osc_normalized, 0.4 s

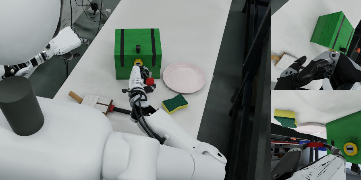R 475 -168 102, 68 -53 -50, 61 79 -1, 38, tips 10 99 191, 8 166 201, -6 116 148, -24 121 145, -43 126 152. L 479 92 216, 43 -43 -79, 50 -62 61, 40, tips 36 99 188, 39 169 198, 43 120 148, 60 122 142, 74 130 132. Camera -249 -266 938, 62 13 -77, 21 -98 0

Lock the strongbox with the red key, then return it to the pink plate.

[0.000, 0.171, 0.026, -0.003, -0.007, 0.067, 1.00, 0.000, 0.000, 0.000, 0.000, 0.000, 0.000, 0.000, 0.000, 0.000, 0.000, 0.000, 0.000, 0.000, 0.000, 0.000, 0.000, 0.000, 0.000, 0.000, 0.000, 0.000, 0.05, 0.000, 0.000, 0.000, 0.000, 0.000, 0.000, 0.000, 0.000, 0.000, 0.000, 0.000, 0.000, 0.000, 0.000, 0.000]
